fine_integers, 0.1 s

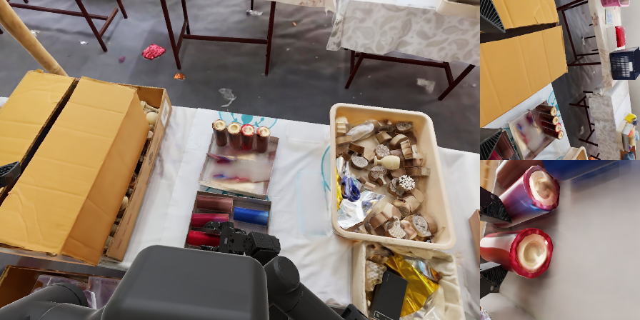R 243 84 38, 10 67 -73, -98 -6 -19, 50. L 266 435 446, 75 -32 -58, -39 -92 1, 108. Camera 99 -52 923, 44 9 -89, 20 -98 0
24260,8442,3757,-18502,16200,5234,5019,26574,43471,44556,25899,-5137,13259,10800

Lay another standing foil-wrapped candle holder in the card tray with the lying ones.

26099,8419,4433,-18411,15230,3837,4919,26574,43471,44556,25899,-5137,13259,10800
